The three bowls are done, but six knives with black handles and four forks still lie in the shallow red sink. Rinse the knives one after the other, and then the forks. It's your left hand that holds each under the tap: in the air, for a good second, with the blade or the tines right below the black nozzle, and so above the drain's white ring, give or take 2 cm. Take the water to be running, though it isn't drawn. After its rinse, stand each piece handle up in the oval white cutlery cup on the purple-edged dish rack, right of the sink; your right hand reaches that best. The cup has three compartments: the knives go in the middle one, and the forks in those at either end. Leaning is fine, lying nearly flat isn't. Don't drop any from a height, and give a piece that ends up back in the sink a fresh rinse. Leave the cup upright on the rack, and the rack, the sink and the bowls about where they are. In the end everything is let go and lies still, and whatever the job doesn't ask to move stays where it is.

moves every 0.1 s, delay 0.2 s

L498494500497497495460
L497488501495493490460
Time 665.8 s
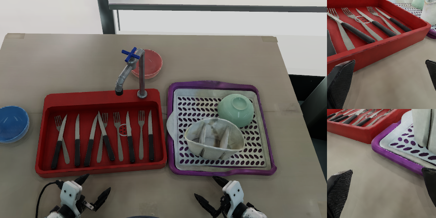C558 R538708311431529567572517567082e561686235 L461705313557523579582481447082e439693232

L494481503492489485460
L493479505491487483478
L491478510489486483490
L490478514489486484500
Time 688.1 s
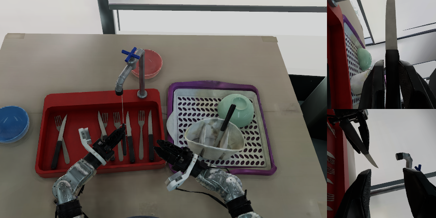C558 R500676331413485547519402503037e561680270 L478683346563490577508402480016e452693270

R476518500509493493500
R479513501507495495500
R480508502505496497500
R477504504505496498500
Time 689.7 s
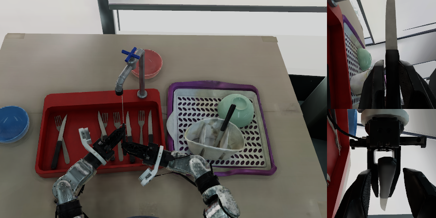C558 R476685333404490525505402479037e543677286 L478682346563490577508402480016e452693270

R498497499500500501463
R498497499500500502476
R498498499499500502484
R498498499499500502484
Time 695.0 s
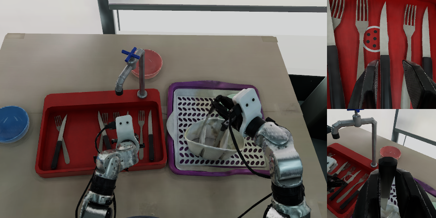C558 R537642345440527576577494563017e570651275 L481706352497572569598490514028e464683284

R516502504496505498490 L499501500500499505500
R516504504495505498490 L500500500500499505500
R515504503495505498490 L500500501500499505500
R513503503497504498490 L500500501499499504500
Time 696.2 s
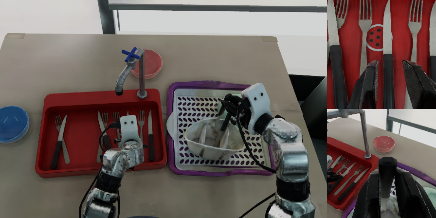C558 R543643347446535577581497558017e570647276 L481708352489573567599500516028e466681285

hold
hold
hold
hold
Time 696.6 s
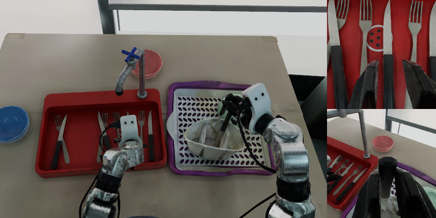C558 R543643347447535577582497558017e570647276 L481707352489573568599500516028e466681285

R501510503497502501490 L500508501
R502519506494505502490 L499516501
R503531510490507503490 L499523501
R504537513487509504490 L497525500
R503529510489506503490 L498518500
R505531510488506503490 L498514500
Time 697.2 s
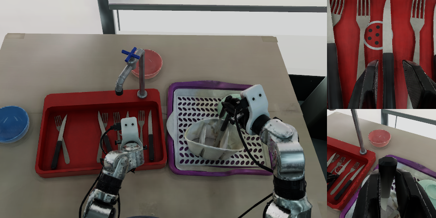C558 R545648349451539578585501553017e569649276 L481711353489573568599500516028e466682284

R507533512487506504490 L498512500
R506533513487506504490 L498511499
R509533513486506504490 L498508499
R509533514486505505490 L498505499
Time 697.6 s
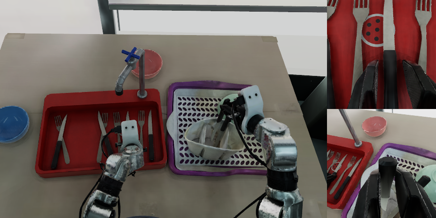C558 R547660353455549575589514544017e566651280 L481716353489573568599500516028e465683284

R509531513487504505490 L498504499
R508527510489504503490 L499503499
R505517505494502501522 L499504499500500500472
R501509502497500500522 L499503499500500500472
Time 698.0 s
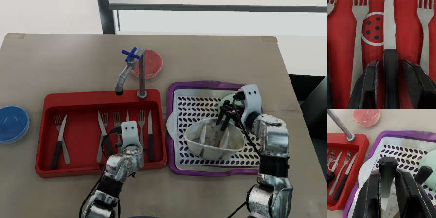C558 R550670358456556570590526535017e561649285 L481717353489573568599500516028e465683283

R499502500499499499518 L498503499499500500485
R497501500 L498503498499500500485
R495500500 L499503498499500500485
R495499500 L499502498
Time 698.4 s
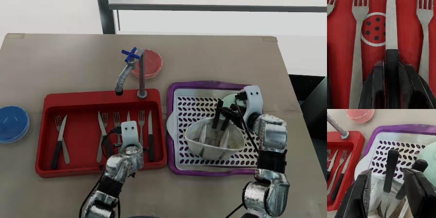C558 R552673359457558569590528532037e559648287 L481717353489572568599500516016e465683283

R496499500 L499502498
R498494492504496497500 L500493498500501494490
R499489483509494495500 L500484499501502487490
R494482476515490493500 L501475500503502480490
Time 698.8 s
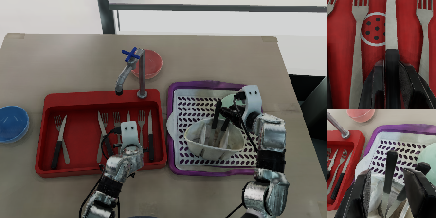C558 R551673359457559569590528533037e559648287 L481717353489572569599499516016e465683283

R486475477520488493500 L505466503505503476490
R481476479522488492500 L507464502506503474490
R480476482524488492500 L505466501506503473490
R479478485525489491500 L504468501507503473490
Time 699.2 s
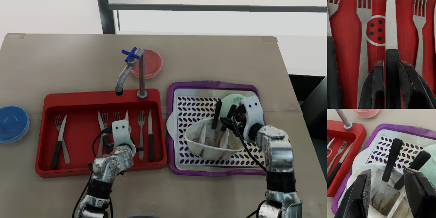C558 R551672350456555572589513544037e568655277 L479712352505572569597481514016e461685281

R480479486525490491500 L503469501507503474490
R479482488525491491500 L503471500507503474490
R480483489525491490500 L503473499507503474490
R481486490525492490500 L501475499507502473490
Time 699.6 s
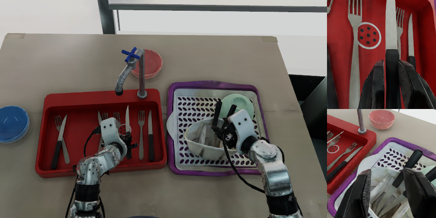C558 R543670344450541576581492558037e573661268 L480704351526564572588453510016e457687280

R481489490524492490500 L501475499507502473490
R480491491524493490500 L500475498508502474490
R480492491524493489500 L500474498509502474490
R479495491523493489500 L499474498510502475490
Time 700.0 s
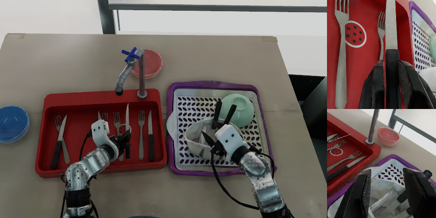C558 R535668340445527579572468561037e573667262 L480699350544550574571430505016e454689277

R478498491522493489500 L498473499510502474490
R478500491522492489500 L497473499510502475490
R478503491521492489500 L497473499510501474490
R478505491521492489500 L496472498511501475490
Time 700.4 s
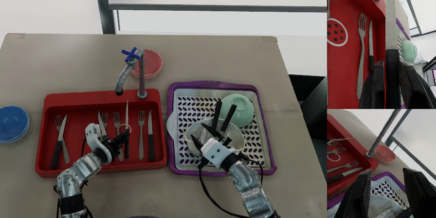C558 R527667337440512579562444556037e572671259 L479694348558530576549413497016e453691273

R480507492521493489500 L496472498511501475490
R480509492520492489500 L496473498510501476490
R479510493520492489500 L496475499510500477490
R478511494520491489500 L497481500507500485490
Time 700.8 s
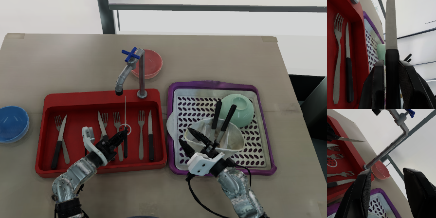C558 R518667334432500573548425545037e570675259 L479688347564506576524404487016e452693271

R478512493520491490500 L497487501505499492490
R478515494519490490500 L498490501503499496490
R478517494519490490500 L498490501503499497490
R477519496519489490500 L498491501502499497490
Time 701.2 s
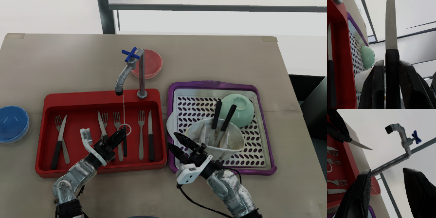C558 R511669332425492565536412530037e567678262 L478685346564493576511402482016e452693270

R478522496518489490500 L498491501502499497490
R476524497517488490500 L499493501
R476526498517488490500 L500496501
R471526500517488491500 L500497501
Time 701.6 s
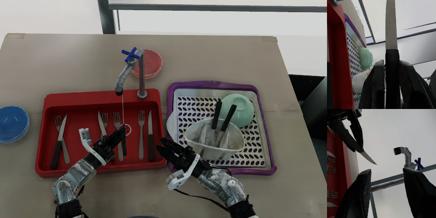C558 R501675331414486550521403508037e561680269 L478683346564491577509402481016e453693270

R469526501516489491500
R479518500510493494500
R482514501506495495500
R481509503505496497500
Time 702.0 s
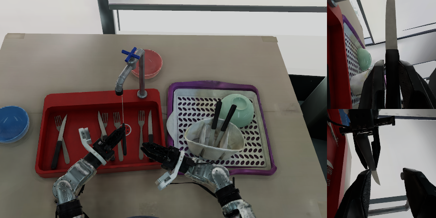C558 R490681331407486533511401489037e554679278 L478682347563490577508402480016e453693270

R478507504505496498500
R483507504504498498500
R490506504
R491502504501500500500
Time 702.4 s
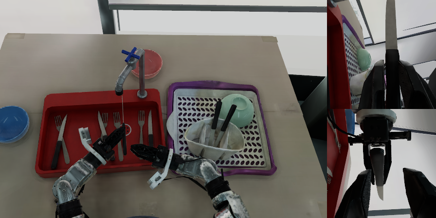C558 R483684331404488526508402482037e549678282 L478682347563489577508402480016e453693270

R492500504
R491499503
R492499503500500501500
R492499503
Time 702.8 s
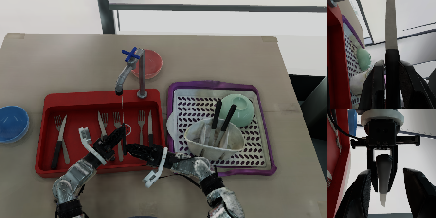C558 R479685332404489524506402480037e545678284 L478682347563490577508402480016e453693270

R493499503501501500500
R495499503
R497499502
R497498501
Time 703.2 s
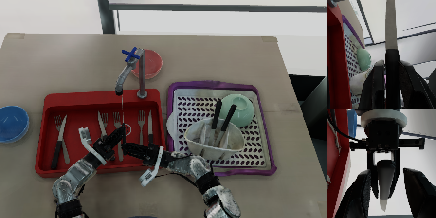C558 R476685333404490524505402479037e543677285 L478682347563490577508402480016e453693270

R499498501499500501463
R500498501499500501463
R500499500499500502476
R500498500499500502484
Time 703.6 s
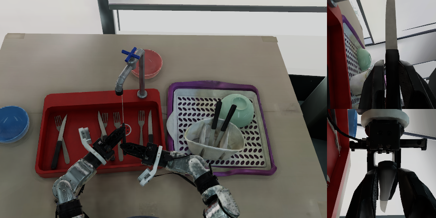C558 R476685333404490524504402479020e542677286 L478682347563489577508402480016e453693270

R500498501500500502484
R500498500500500501484
hold
hold
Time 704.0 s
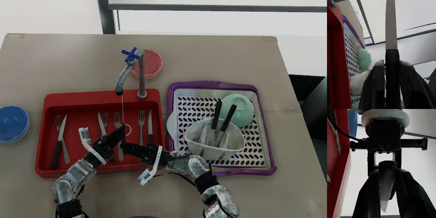C558 R476685333404490524505402479016e542677286 L478682347563490577508402480016e453693270

hold
hold
L500501499500500500521
L500501500500500500521
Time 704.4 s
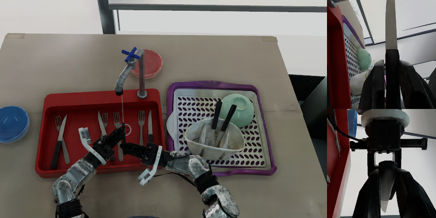C558 R475685333404490524505402479016e542677286 L478682347563490577508402480016e453693270

L500501500500500501517
hold
hold
hold
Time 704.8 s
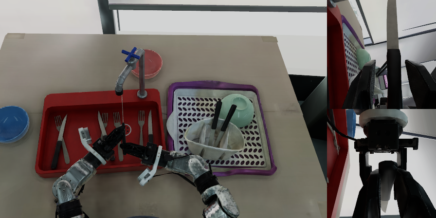C558 R475685333404489524506402479016e542677286 L478682347563489577508402480035e453693270

hold
R509495500494502503490
R517490499488503505490
R523481498483504509490 L503503500498501504500
R524475498482504510490 L505505501496501509500
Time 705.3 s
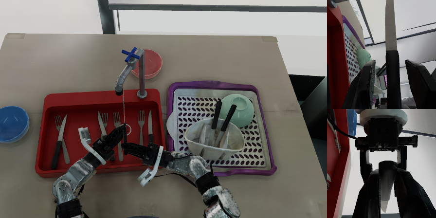C558 R477685333404489527506402483016e544678285 L478682347563490577508402480035e453693271

R524473498481504511490 L508508501494501514500
R524472499481504512490 L510507501493502516500
R523473499481504512490 L510508501493502516500
R524474501480505511490 L511508501493503516500
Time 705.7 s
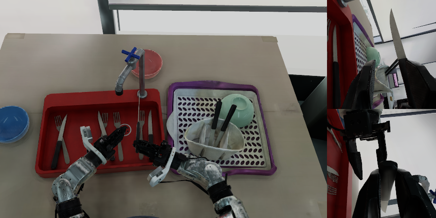C558 R486679333407488535515401505016e551681279 L479685347564502577520403486035e453692272

R523474501480504511490 L511509501493502516500
R522474502480504512490 L511509501493502517500
R522476502480504512490 L512509500493502517500
R522477503479505511490 L513509500493503517500
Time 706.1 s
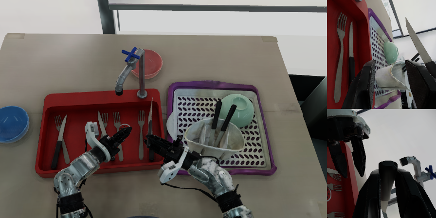C558 R493672333411486543526407524016e555682274 L481688348563520575537407493035e453691274

R522477503479505510490 L514509500494503517500
R521478503479504511490 L513510501494502517500
R520479503479504511490 L513513501495502518500
R520480504479505511490 L513513502495502519500
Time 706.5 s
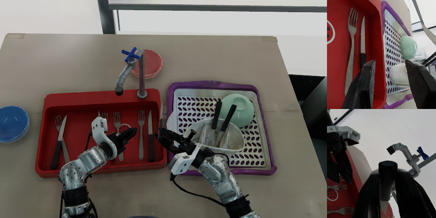C558 R501664334416487552539419544016e560681270 L484691349558538572555417500035e455688278

R522480504479505510490 L514514502496502519500
R523482504479505509490 L515513502497502519500
R525482505479506509490 L514514502499502519493
R526482505479507509490 L514512503500503519493
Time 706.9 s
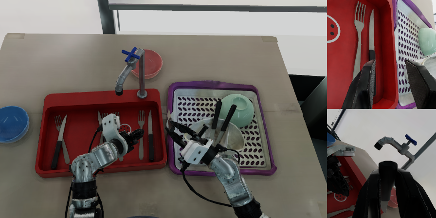C558 R508657335420490559551438559016e564678269 L489695349550554568572431503035e458685281

R528483506479508508490 L513512503501502520495
R531484508479509507490 L513512503502501520500
R534486509479510506490 L511512503502500520500
R537488510478511506490 L509510503502500520500
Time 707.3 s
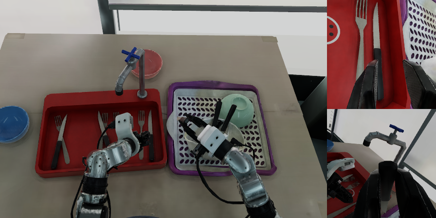C558 R516650337425498566561459568016e568672269 L493699350539564566586448501029e461683284

R541491512478513505490 L507509503502499520500
R542493512479513504490 L505509502501498519500
R532498509485510502490 L502506502501498513500
R529501508488509501490 L501504502501498511500
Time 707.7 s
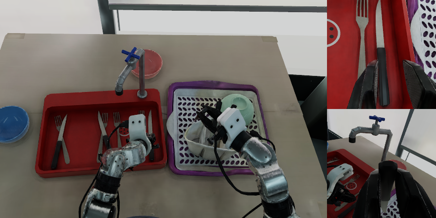C558 R528644340434513574572481567016e571661272 L497704351521571567596472500028e466681285

R526504508489508500490 L501503501501498510500
R527501508490508499490 L501502502502498510500
R524503507491508499490 L502502501501499509500
R518504506493506499490 L502500501501499506500
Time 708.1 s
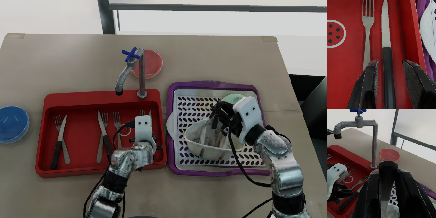C558 R537642343441522578578491562016e571655272 L497706351510573567599485502028e469679286

R516504505495506499490 L501500501501499505500
R516504505495505499490 L501499501501499505500
R517503505496505498490 L501499501501499505500
R516502505496505498490 L501499502502499505500
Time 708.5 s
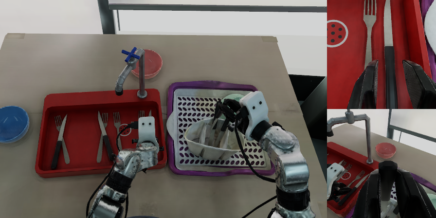C558 R541642344445528578581495559016e571651273 L497707351504574568600492503028e470679286

R516503504496505498490 L502500501502499505500
R515502504496505499490 L502499502502499505500
R514503504497505499490 L502498501501499504500
R511502503498504499490 L501497501
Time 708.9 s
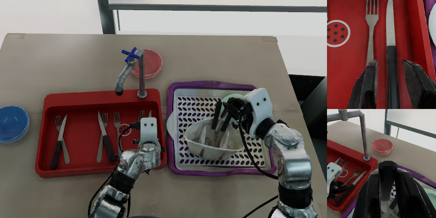C558 R544642345447532579582496557016e571649273 L497708351499573568600497504028e471678286

R509502502499503499490 L501497501
R507501501 L501497501
R507500501 L502497501
R507500501 L502497501
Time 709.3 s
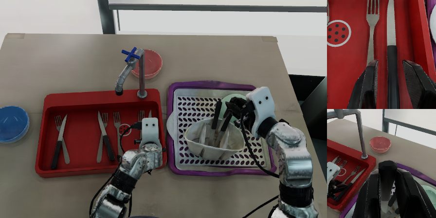C558 R545643346449534579583497555016e571648274 L497708351497573568600500505028e472678286

R506500501 L501498501
R505501501
R503501501
R502500500
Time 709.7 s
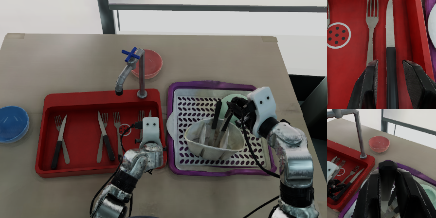C558 R546643346450534580584496555016e571648273 L497707351496573568600500505028e472677286

hold
hold
hold
hold
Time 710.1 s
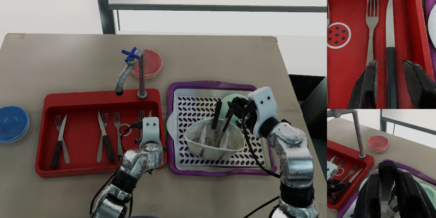C558 R547643346450534580584496554016e571648273 L497707351496573568600500505028e473677286

R501509504497503501490 L501508499
R502519507493505501490 L503515498
R503531511489507503490 L503522498
R505539513486508504490 L501524498500501500500
R503531511489506503490 L500519499
R506532512488506503490 L500514499
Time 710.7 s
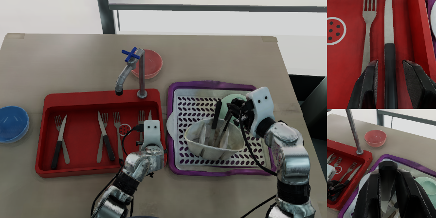C558 R548649348454539580587503549016e570649275 L498712351496573569600500505028e473678285

R507533514487506504490 L499511499
R506533513487505504490 L500511499
R507534513486505504490 L500508499
R508533514486505505490 L500505498
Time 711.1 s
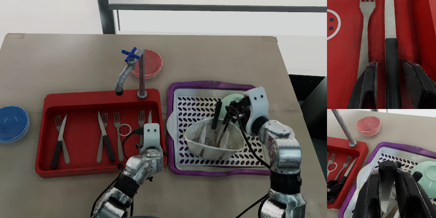C558 R551660353459549577591513540016e567651279 L498716351497572569600500505028e473680284

R508531514487504505490 L500503498
R508528510489503503490 L500503498
R505518505494502501522 L500503498499500500472
R501509502497500499522 L500503498499501500472
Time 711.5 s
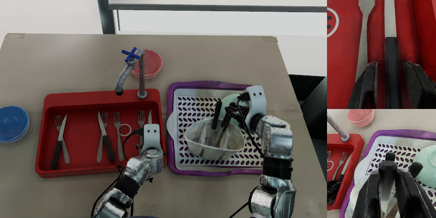C558 R553670357460557572592525531016e562649284 L498717351497572569600500505028e473680284

R498501501500499499518 L499503498499500500485
R497501501 L499503498499500500485
R495500501 L499503499499500501485
R495500501 L499503499
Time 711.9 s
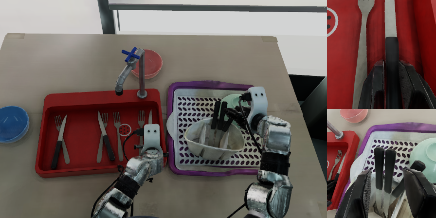C558 R556673358461560570592527528037e560648286 L498717351497572569600500505016e473680284

R496500501 L499503499
R498495492504496497500 L499494499499501494490
R498489484508493495500 L499486498499503487490
R493482477514490494500 L501476498499504479490
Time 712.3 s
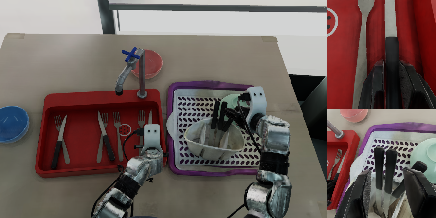C558 R555673358461560570592526529037e560648286 L498717351497572569600500505016e473680284

R486476478518489493500 L502468500501504475490
R481476479520488492500 L502466500502504473490
R480476482522489492500 L499468499501504473490
R480477485523489491500 L497468499501503473490
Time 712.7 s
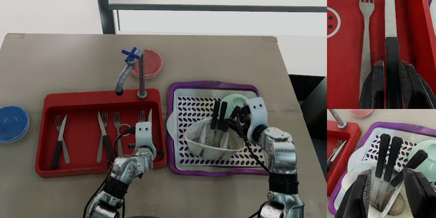C558 R554673350460556573591513540037e569655276 L497711350514572568598480500016e467683283

R480480486523490491500 L496470498501502473490
R480481488523491491500 L492473496501500473490
R480483488523491491500 L489474495501499473490
R480485490523492490500 L487474495502498473490
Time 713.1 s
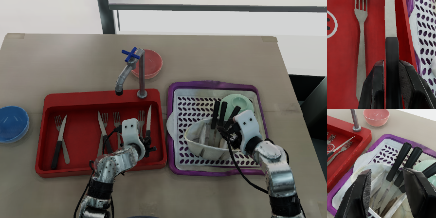C558 R547670344454543577584493554037e573661267 L495704349536565567588453498016e462686281

R481487491523493489500 L486475495503498473490
R480489491523493489500 L485476496504498473490
R480491491523493489500 L484475496506499474490
R479493491522493490500 L484475497507498474490
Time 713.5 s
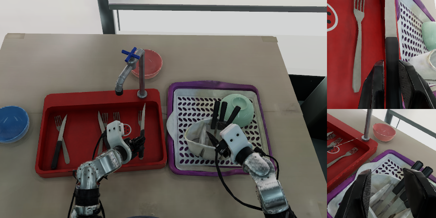C558 R540668340449531580577474559037e574665261 L491699346550554568573432500016e458689278

R479496492522493489500 L485475496508498474490
R479500492521493489500 L486475497509498474490
R479501492521493489500 L484475498510498475490
R478502491520492489500 L483475498511498475490
